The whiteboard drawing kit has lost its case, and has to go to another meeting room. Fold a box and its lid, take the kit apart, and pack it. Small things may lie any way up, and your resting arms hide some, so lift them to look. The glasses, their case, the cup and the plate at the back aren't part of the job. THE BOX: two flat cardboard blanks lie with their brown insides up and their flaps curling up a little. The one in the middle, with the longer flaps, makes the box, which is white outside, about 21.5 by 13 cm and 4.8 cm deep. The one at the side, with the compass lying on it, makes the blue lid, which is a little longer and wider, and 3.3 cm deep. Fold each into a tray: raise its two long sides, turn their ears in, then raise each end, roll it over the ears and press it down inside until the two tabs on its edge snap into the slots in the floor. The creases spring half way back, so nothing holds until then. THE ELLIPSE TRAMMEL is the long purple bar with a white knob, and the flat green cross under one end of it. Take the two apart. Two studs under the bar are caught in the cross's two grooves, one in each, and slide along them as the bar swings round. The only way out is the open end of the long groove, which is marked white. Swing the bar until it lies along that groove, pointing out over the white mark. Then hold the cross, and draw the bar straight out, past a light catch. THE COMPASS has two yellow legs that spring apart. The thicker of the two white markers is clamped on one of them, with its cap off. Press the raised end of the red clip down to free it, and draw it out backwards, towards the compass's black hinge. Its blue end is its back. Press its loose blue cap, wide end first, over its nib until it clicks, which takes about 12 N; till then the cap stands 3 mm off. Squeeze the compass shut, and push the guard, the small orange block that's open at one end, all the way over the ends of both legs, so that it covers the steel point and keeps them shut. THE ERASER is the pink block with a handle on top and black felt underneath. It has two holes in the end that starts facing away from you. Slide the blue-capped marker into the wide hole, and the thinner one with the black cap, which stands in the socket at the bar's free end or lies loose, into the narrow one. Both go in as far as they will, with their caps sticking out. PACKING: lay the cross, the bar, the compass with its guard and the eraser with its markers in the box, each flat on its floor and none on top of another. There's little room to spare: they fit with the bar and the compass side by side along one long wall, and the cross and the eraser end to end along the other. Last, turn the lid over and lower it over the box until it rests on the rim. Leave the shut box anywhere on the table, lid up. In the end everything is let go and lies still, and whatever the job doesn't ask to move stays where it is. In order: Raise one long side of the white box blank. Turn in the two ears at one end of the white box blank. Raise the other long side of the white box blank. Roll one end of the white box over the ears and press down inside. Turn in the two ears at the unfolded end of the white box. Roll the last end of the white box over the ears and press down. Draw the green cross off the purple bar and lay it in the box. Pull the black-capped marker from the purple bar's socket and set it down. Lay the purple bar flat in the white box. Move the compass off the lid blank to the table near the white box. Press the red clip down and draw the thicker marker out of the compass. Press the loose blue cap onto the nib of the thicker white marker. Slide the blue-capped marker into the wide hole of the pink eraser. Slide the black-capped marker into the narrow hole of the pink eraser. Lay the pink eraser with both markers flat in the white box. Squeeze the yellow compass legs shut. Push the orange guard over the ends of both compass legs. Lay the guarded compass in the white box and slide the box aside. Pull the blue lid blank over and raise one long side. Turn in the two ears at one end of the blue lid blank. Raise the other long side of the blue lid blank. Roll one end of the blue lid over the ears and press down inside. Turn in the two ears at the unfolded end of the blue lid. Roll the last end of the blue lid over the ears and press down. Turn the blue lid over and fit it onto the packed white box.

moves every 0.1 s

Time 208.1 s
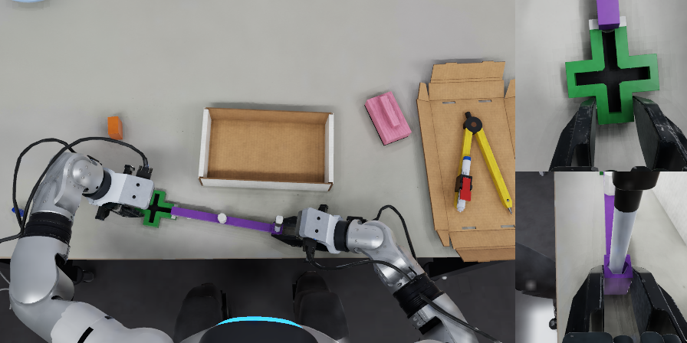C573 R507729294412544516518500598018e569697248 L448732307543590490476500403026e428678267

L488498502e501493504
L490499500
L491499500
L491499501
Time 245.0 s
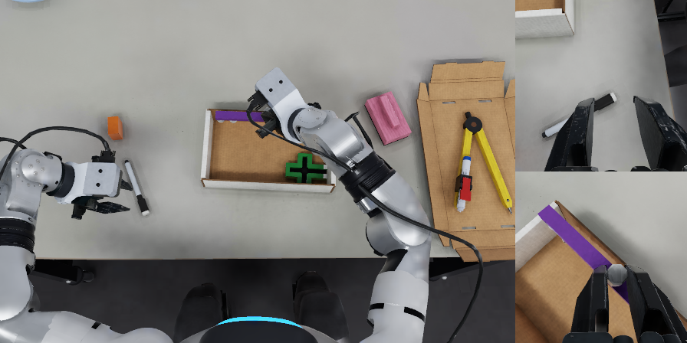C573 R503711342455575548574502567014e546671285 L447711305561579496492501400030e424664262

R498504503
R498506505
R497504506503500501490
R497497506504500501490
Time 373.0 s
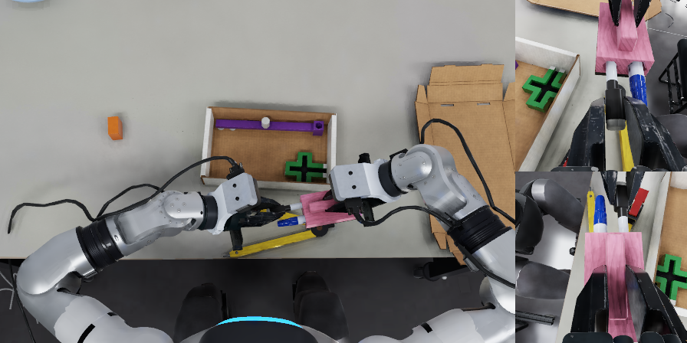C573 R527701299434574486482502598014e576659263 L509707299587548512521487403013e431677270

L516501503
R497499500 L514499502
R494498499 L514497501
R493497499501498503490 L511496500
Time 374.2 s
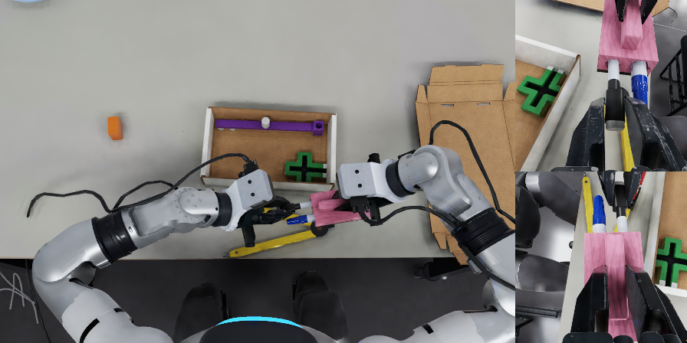C573 R530702299437577489486503599014e576659262 L513709300585551513523486404014e434679274

R488494497501496505490 L506492498502502496490
R489494497500496504490 L507492499502502496490
R489494497500496504490 L507492499502502496490
R489494497500496504490 L507492499502501496490
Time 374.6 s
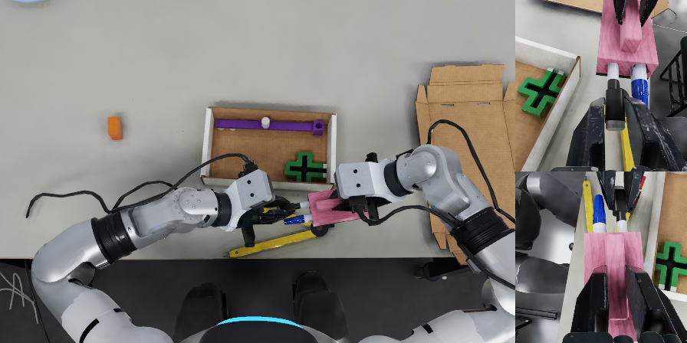C573 R529702299436576488485503599014e576659263 L513709300586550513522486404014e434679274

R491496497501497504490 L506493499502501497490
R493496497501497503490 L505494499501501497490
R493496497501497503490 L505494499501501497490
R493496498500498503490 L505494499501501497490
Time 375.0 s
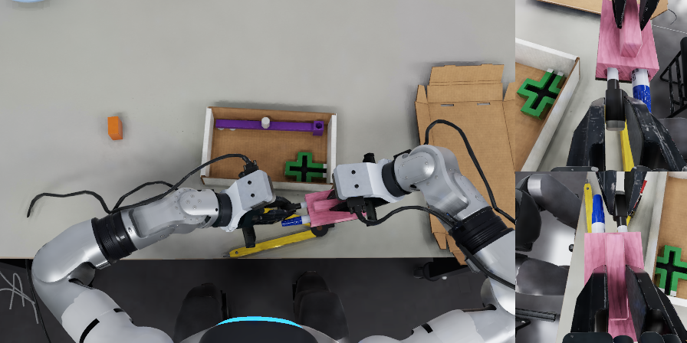C573 R528702299435575488484502599014e576659263 L513708300586550513522486404013e435679274

R493496498500498503490 L505494500501501497490
R494496498500498503490 L507495501501503499490
R493496498500497503490 L509496503500505501490
R494496498500497503490 L510497503500504501490
R496498498 L509499502
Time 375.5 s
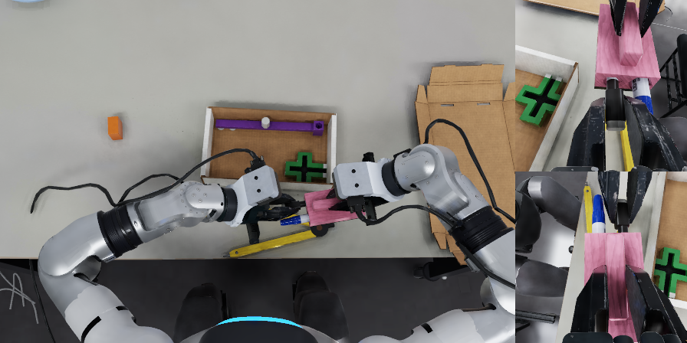C573 R528701299435575488484502599014e576659263 L515708301586551509519486403013e437678276

R495498497 L510498502
R493497497500498502490 L511497501
R492497497501497502490 L512496501
R491496497501497503490 L512496501
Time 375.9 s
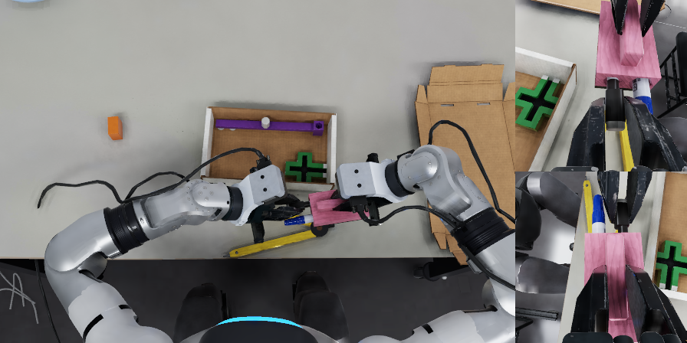C573 R530702299436576489486503599014e576659262 L517709301585552508519485403013e438679277

R490496498501496504490 L510495501
R489495497501496504490 L509494500502501497490
R488495497501496504490 L505494499502501497490
R488495496501496504490 L503494499502501497490
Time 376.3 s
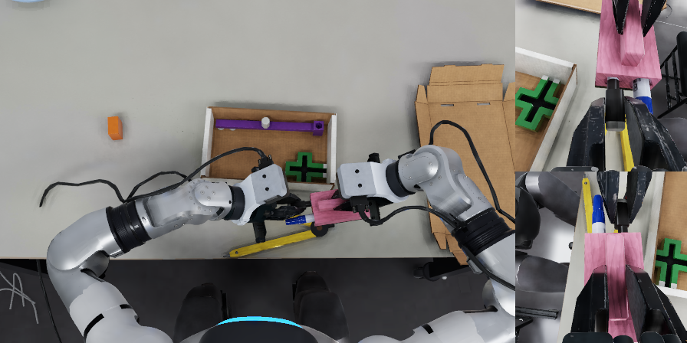C573 R530702299436576489487503599014e576659262 L517709301585553508519485403013e439679278

R488495497501496504490 L503494499502501497490
R489495497500496504490 L505494499502501497490
R490494497500496504490 L505494499502501497490
R490494497500496504490 L506493499502501497490
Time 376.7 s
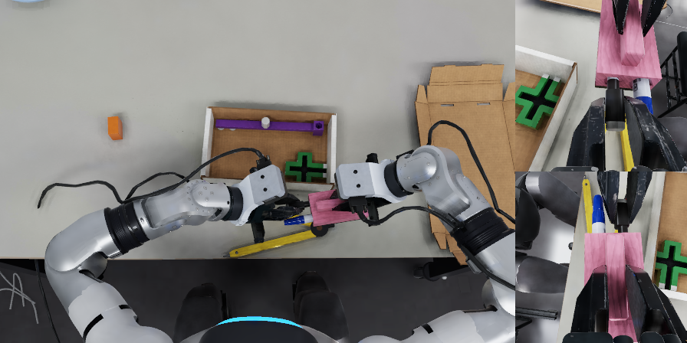C573 R529702299436576489486503599014e576659262 L517709301585553509519485403013e438679277

R490494497500496504490 L506493499502501497490
R490494497501496504490 L506494499501501497490
R490494497501496504490 L506494499501502497490
R490495497501496504490 L506494499501502497490
R490495497501496504490 L505494500502501497490
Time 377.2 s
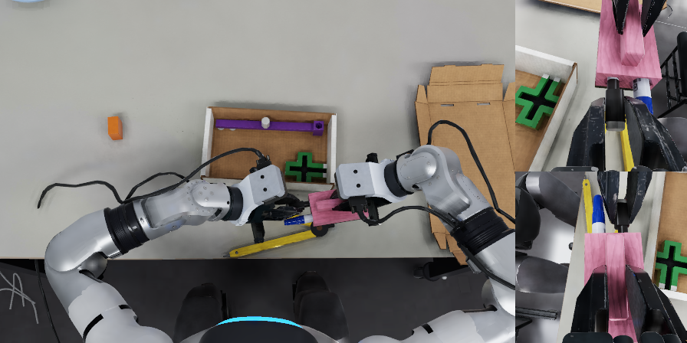C573 R529702299436576489486503599014e576659262 L517709301585552509519485403013e438679277

R490495497501496504490 L505494501502501498490
R490495497500496504490 L506494500502501498490
R493495497500496504490 L503494499502501498490
R496495498500497504490 L501494498501501497490
R495495498501496504490 L502493498501502497490
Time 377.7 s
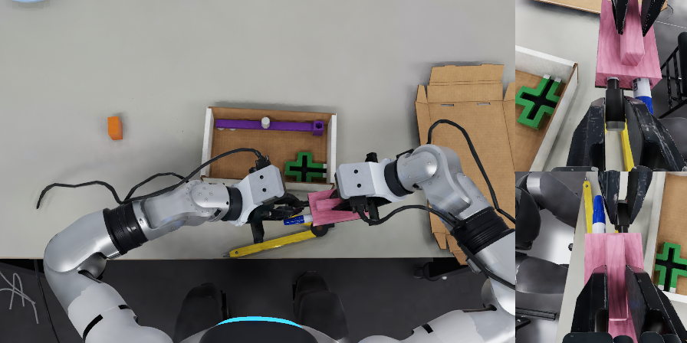C573 R529702299435575488485502599014e576659263 L517709301585552509519486403013e438679277

R494496498500497503490 L503494499501501497490
R494496498500498502490 L503495499501501498514
R495496498500498502490 L503495500501501498508
R495497498 L503495499
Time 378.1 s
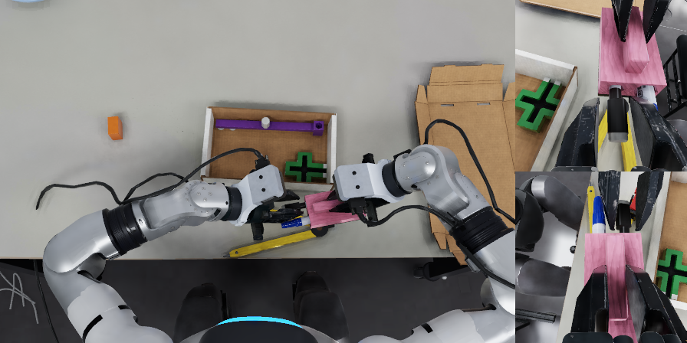C573 R528701299434574486482502598014e576659263 L517708301586551509519485403022e438679277

R498498500 L502497499
R499498500 L502497499
R499498501 L502497500
R499498501 L502497500
R499498500 L502492500
R499498501 L501487501
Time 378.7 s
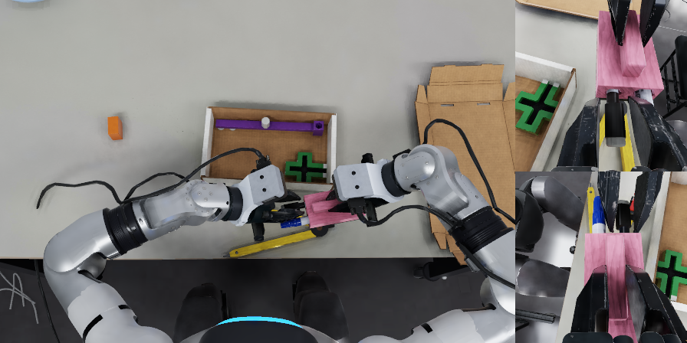C573 R528701299434574487482502598014e576659263 L517707301586550508518485403021e438678277

R499498500 L500482501
L498481502
L486477501
L476474499
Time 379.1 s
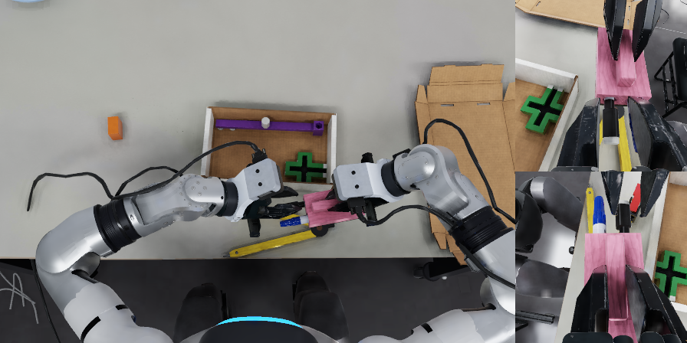C573 R527701299434574487482502598014e576659263 L514701301586551509519485403021e436674277

L476476498
R489501508500503500490 L476487504500494501524
R477504515500506500490 L471498513498487503524
R480505514499505500490 L477501513498488503513
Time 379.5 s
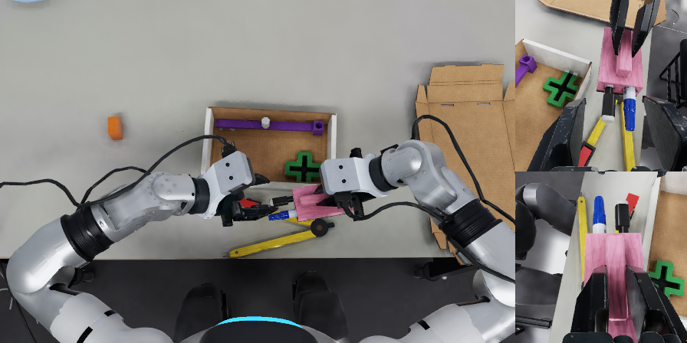C573 R522701302433573489484501599014e574660266 L504697303583553515527484405044e430670271

R481506516499507499490 L476502514498487503500
R477507519499508499490 L470504517498484504500
R480506514499506499490 L474503515498486504500
R481507516499507498490 L475503515498486503500
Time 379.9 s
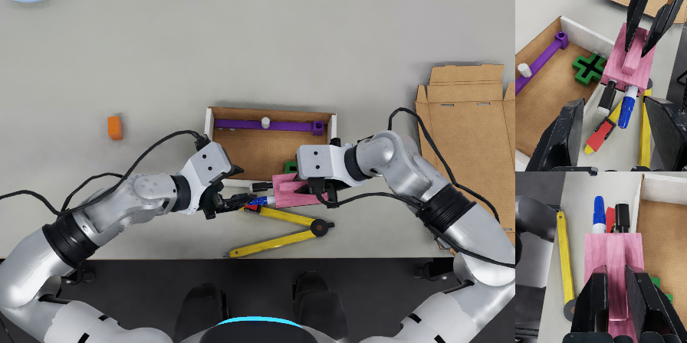C573 R514703307433574493491502600014e569662272 L496699308577557527543484411045e427667267

R477507519499508498490 L470504518497483504500
R480506515499506499490 L474503516498486503500
R482506517499507498490 L473503516498485504500
R477507520500508498490 L468505518497483504500
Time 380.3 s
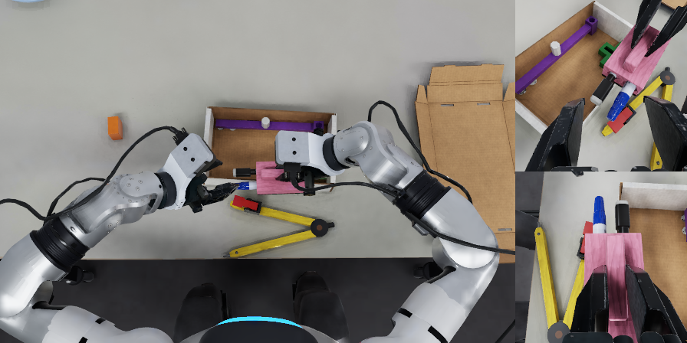C573 R506705313433574497498503600014e563663278 L487701313569562538558484421045e425666265

R481505516500506499490 L473504515498486504500
R483506518500508499490 L472504516498485504500
R478506520500508498490 L467505518497483505500
R479504515500505499490 L471504516498485504500e499504497
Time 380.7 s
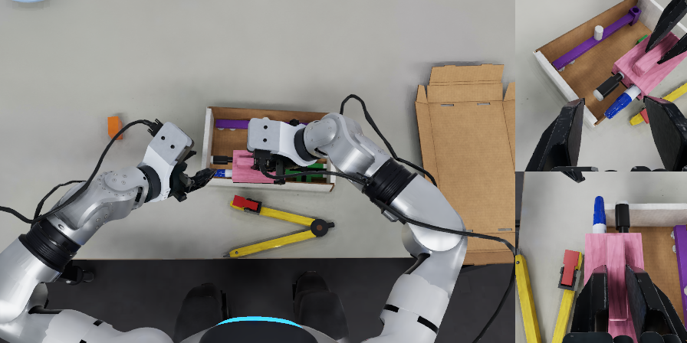C573 R497707319433575501505504600014e555665282 L477703318557567547573485433045e425665263

R494502511501504498490 L470505516497485504500e499505499
R502501506501502499490 L466502518498483504500
L472499516499486504500
L471502516498485504500
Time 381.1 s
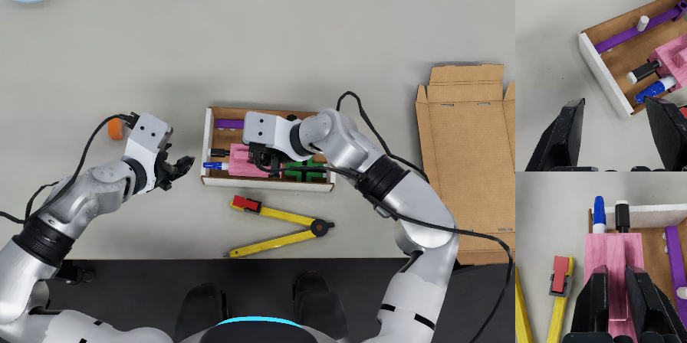C573 R496707321434575503508503600014e553665283 L468705323545571554584487447045e425666263

L466503518498482505500
L472503515498485503500
L471505514497485504500
L467505516497483505500
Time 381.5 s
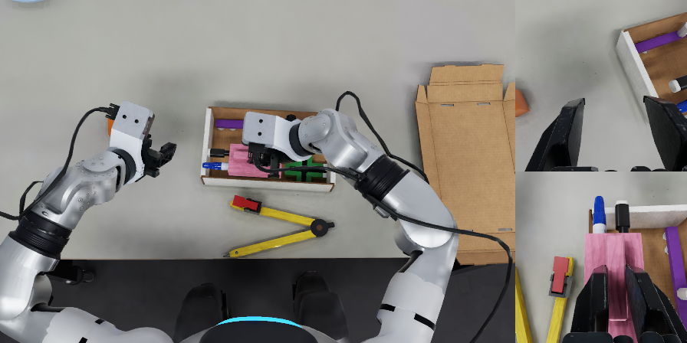C573 R496707321434575503508503600014e552665283 L459706329532575559592490463045e425667265

L472504513498486504500e503508506
L470505513498485504500e504510507
L465502517498483505500
L468499516499485505500
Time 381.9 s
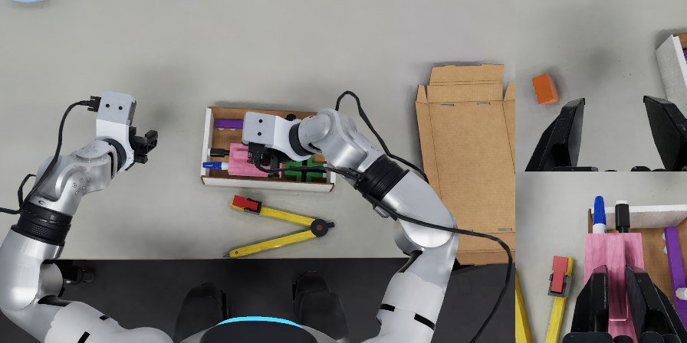C573 R496707321434575503508503600014e552665283 L450709334518578560598492481045e427669268

L468501513498485504500
L469504512498485505500
L470504513498485505500
L478503507498491504500
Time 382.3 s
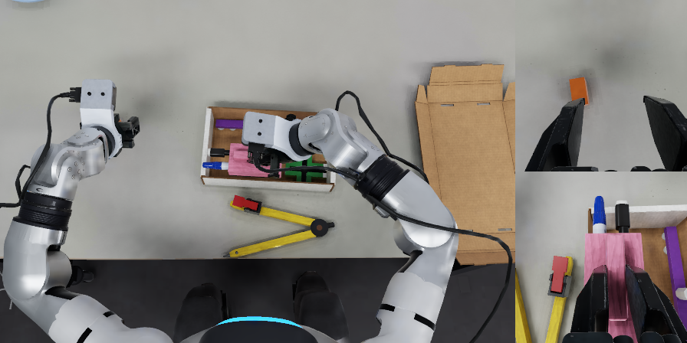C573 R496707321434575503508503600014e552665283 L442710338505580560600496497045e430670271

L483506504499494503500e505507505
L486509503499495503500e504510504
L487507506500494502500
L487503506501495502500
